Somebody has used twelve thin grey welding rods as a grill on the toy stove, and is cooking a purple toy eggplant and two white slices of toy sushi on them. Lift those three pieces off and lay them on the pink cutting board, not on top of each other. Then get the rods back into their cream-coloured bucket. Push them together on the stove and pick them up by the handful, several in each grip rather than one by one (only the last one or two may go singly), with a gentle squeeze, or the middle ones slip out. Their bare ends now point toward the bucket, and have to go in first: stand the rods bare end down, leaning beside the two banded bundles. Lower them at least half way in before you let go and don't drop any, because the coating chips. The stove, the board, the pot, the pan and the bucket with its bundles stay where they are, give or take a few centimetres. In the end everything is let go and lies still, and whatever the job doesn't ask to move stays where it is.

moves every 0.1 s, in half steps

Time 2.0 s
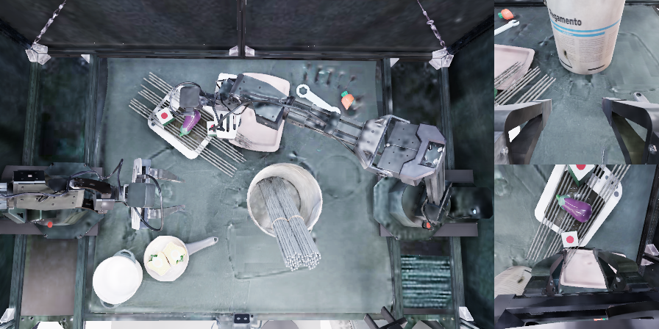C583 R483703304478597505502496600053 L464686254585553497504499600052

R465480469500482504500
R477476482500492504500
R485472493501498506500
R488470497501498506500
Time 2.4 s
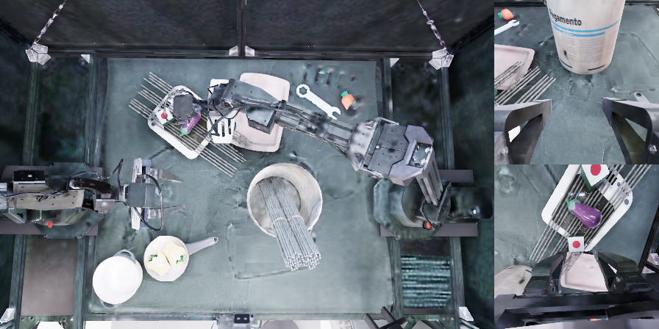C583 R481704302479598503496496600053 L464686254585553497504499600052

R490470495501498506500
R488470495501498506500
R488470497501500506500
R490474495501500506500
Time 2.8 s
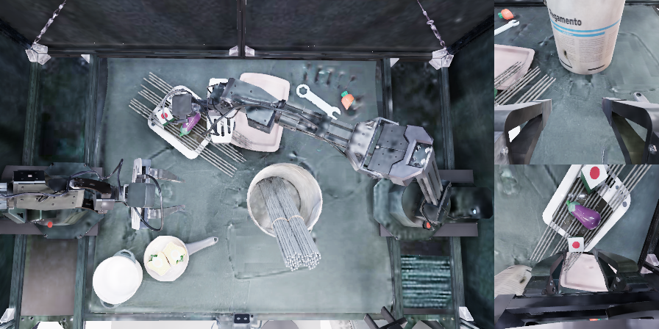C583 R480703302478597503496496600053 L464686254585553497504499600052

R494478495
R496482496
R498484500
R498488500
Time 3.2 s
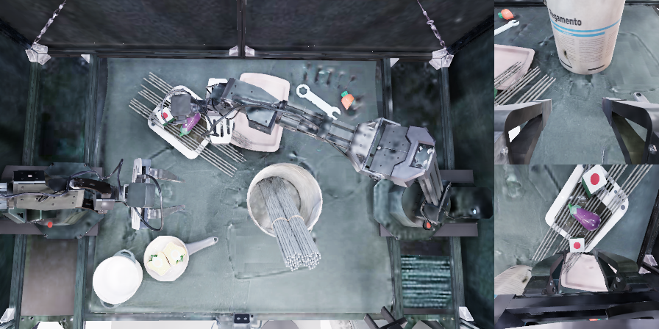C583 R479701301476597503496496600053 L464686254585553497504499600052

R500494500
R500496500
hold
hold
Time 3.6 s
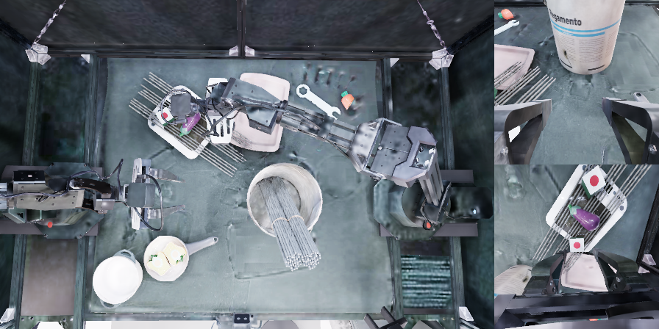C583 R479700301476597503496495600053 L464686254585553497504499600052

hold
R497512494
R495522490
R497536492
R501542494
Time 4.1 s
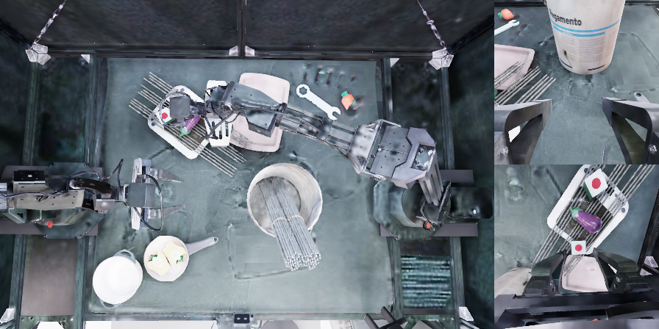C583 R478701300474597504496495600053 L464686254585553497504499600052

R504546498
R504546500
R506546499
R506548499499498494500
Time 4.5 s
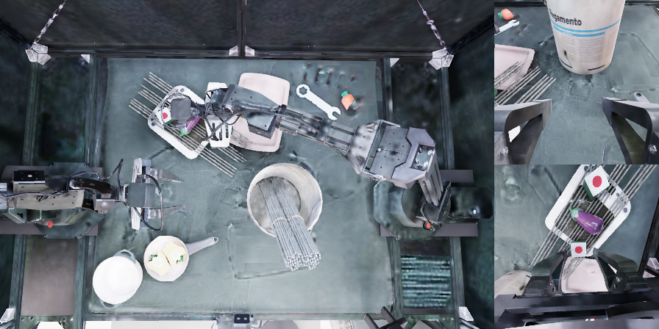C583 R477704300473596504496494600053 L464686254585553497504499600052

R506550499499498494500
R506548499499498494500
R508548497497498494500
R506540497497498494500
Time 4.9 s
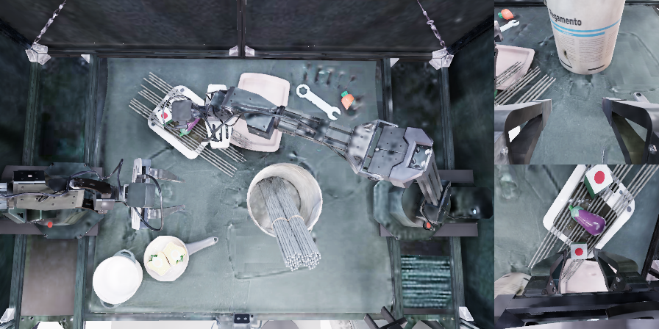C583 R477707300473596504496495600053 L464686254585553497504499600052

R508538499499500494500
R508530501
R508530499
R508528499
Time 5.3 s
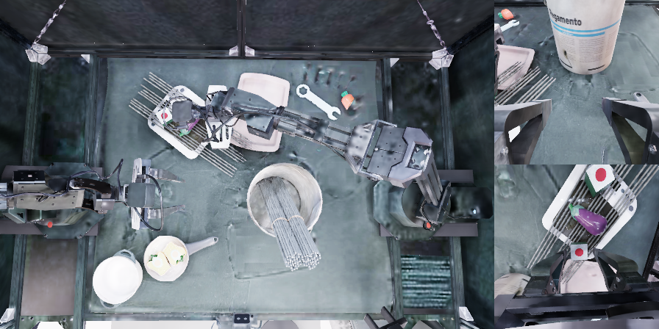C583 R478708300474596504496495600053 L464686254585553497504499600052

R506526499
R504522498
R504516498
R502508498
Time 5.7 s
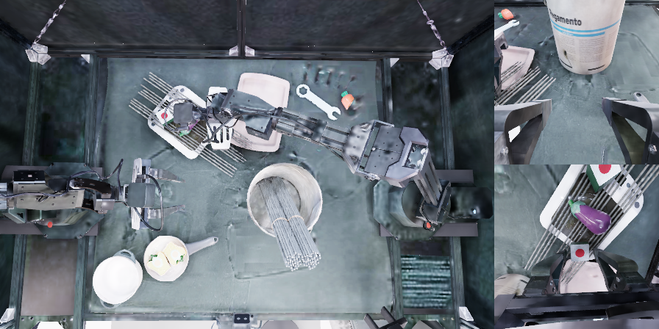C583 R478711300475597504496495600053 L464686254585553497504499600052

R502504500
hold
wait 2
R500500500500500500494
R500500500500500500494
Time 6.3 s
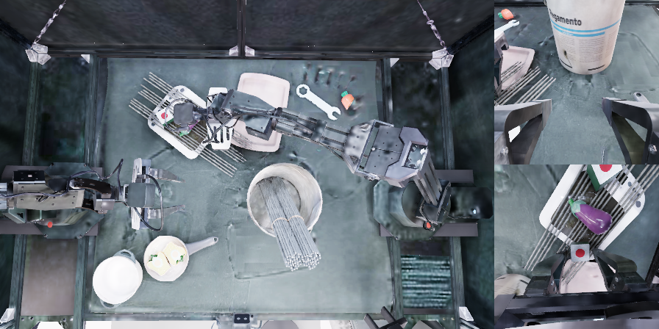C583 R478711300476597504496495600050 L464686254585553497504499600052

R500500502500500500488
R500498502500500500488
R500502500498500500488
R500500500500500500488
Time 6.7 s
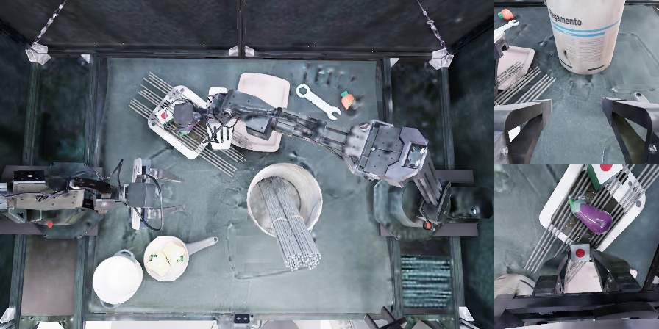C583 R478711300476597504496495600036 L464686254585553497504499600052

R500500502500500500488
R500500502500500500494
R500500502500500500494
R502472502500500500494
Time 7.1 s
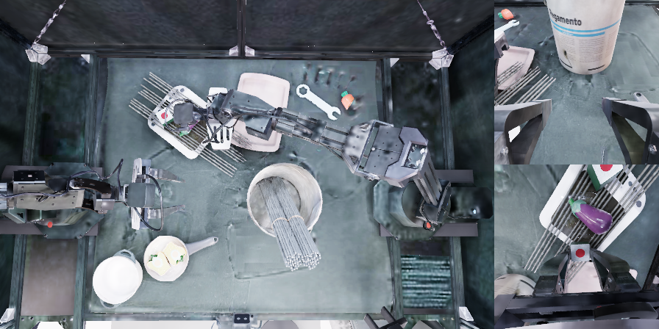C583 R479711300476597503496496600036 L464686254585553497504499600052

R502446504500500500504
R519410518500504502500
R532380529502506504500
R542378542503510506500
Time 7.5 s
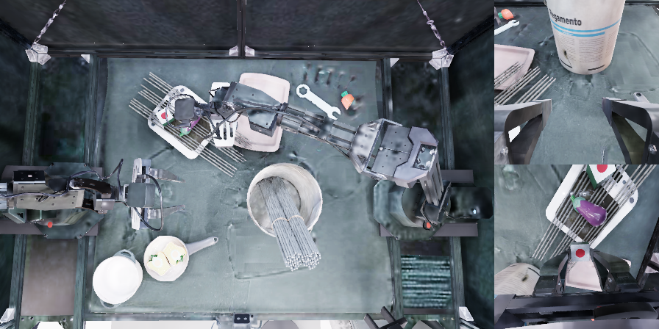C583 R483701300479598502496497600036 L464686254585553497504499600052

R548392546503512508500
R556428549503514506500
R562458546502512504500
R564484546502512504500
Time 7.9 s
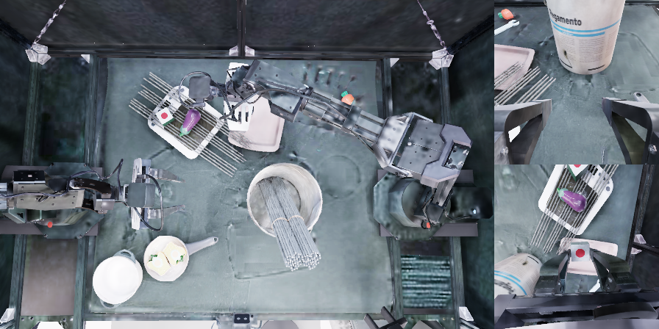C583 R492692308478597504503496600036 L464686254585553497504499600052

R566498546502512504500
R562508544502512504500
R559516541502512504500
R557524541502510504500
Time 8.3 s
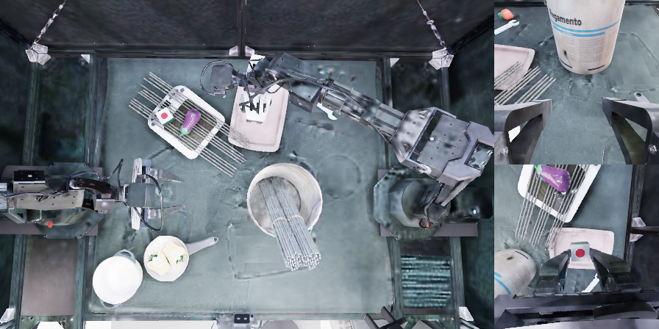C583 R502697315478597506509497600036 L464686254585553497504499600052

R557526539502510504500
R555528539502510502500
R553528539502510502500
R551532537504510504500
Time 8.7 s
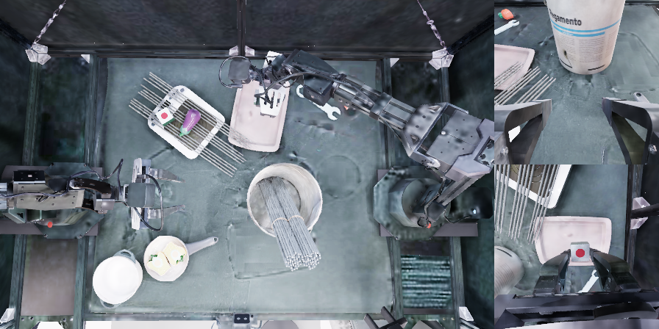C583 R511705320478597507514496599036 L464686254585553497504499600052

R549536534502510504500
R534520525502506504500
R523522518502504502500
R515526511
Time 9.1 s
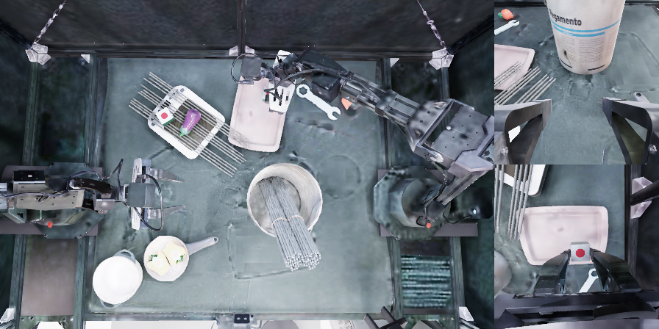C583 R517710324477597508517496598036 L464686254585553497504499600052

R513530509502504502500
R515530509
R513530507
R510528505
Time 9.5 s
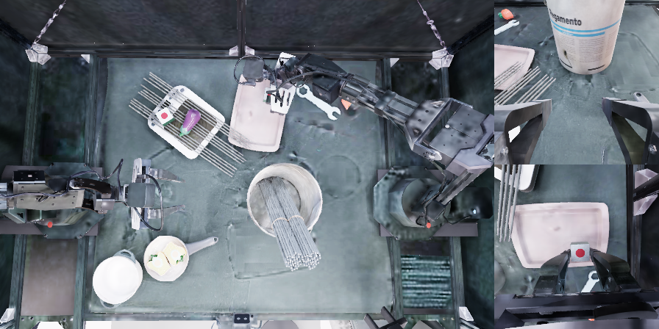C583 R518714325476597509519495598036 L464686254585553497504499600052

R508526505
R508524503
R510524505
R508524503
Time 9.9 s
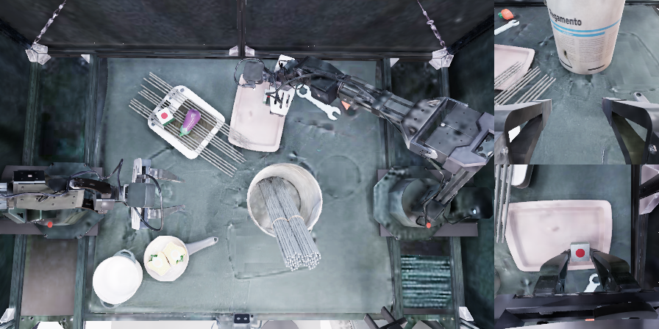C583 R518717325476597509519495598036 L464686254585553497504499600052

R508522505
R508514503
R508510503
R508508503
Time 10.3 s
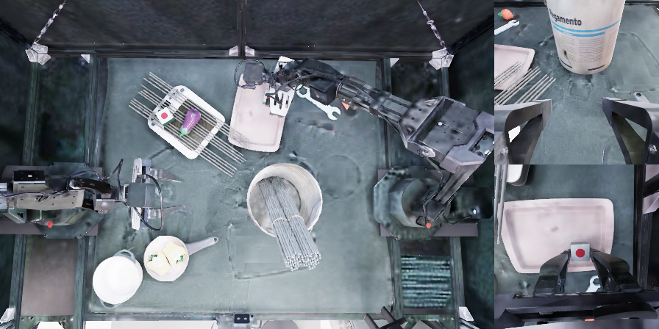C583 R518719325476597509519495598036 L464686254585553497504499600052

R508506503
R508506505
R508506505
R506504503
R504502502
hold
